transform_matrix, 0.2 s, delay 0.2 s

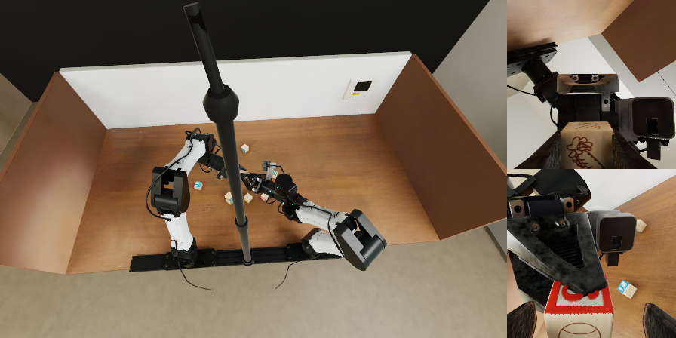R 266 2 221, 61 78 -11, 43 -45 -78, 66. L 277 16 223, -31 -89 -33, 65 -45 61, 30. Camera -171 0 995, 52 -3 -86, -7 -100 0
right matrix: 0.666 0.431 0.609 0.266 -0.428 -0.449 0.785 0.002 0.611 -0.783 -0.114 0.221; gripper: 0.066
left matrix: 0.693 0.650 -0.312 0.277 0.021 -0.451 -0.892 0.016 -0.721 0.611 -0.326 0.223; gripper: 0.030

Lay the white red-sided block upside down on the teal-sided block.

right matrix: 0.652 0.450 0.611 0.268 -0.424 -0.451 0.785 0.003 0.629 -0.771 -0.104 0.227; gripper: 0.026
left matrix: 0.694 0.649 -0.312 0.278 0.021 -0.451 -0.892 0.016 -0.720 0.613 -0.326 0.223; gripper: 0.020
